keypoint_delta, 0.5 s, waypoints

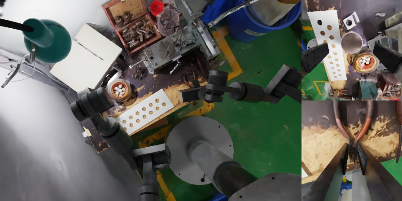R 201 1009 86, -3 98 17, 98 0 19, 17. L -202 896 -11, 0 100 -1, -49 1 87, 92. Camera 1025, 0 100 3, 100 0 0

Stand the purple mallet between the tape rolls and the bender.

R502474495514499503481500497 L500500500
